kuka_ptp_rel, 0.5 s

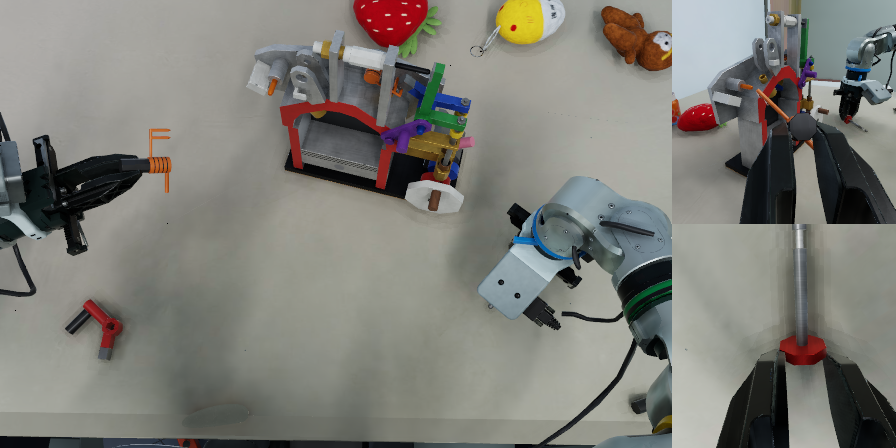R joints -74 -71 77 20 -11 -34 69, 281 -265 23, 5 -3 -100, 66 75 1, 23. L joints -27 73 -26 23 -81 -19 -70, 324 156 179, 33 -93 12, -94 -34 1, 12. Camera 80 -42 663, 36 0 -93, 0 -100 0

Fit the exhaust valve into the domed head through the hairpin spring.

R: PTP_REL {A1 -1.36, A2 -6.66, A3 -3.52, A4 -9.51, A5 7.56, A6 6.45, A7 2.92}
R: GRIP(0.0)
L: PTP_REL {A1 -0.04, A2 -0.01, A3 -0.03, A4 0.05, A5 -0.04, A6 0.02, A7 -0.07}
L: GRIP(0.0)
